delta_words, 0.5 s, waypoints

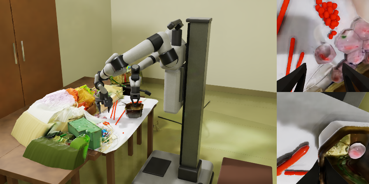R -22 780 1865, -1 99 -14, 0 -14 -99, 5. L -222 773 1745, -1 100 -2, -94 -2 -34, 54. Camera 831, 0 34 94, 100 0 0

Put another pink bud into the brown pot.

R tipaway 0 close 5 L left 7 down 41 away 8 tipaway 1 ccw 1 open 1
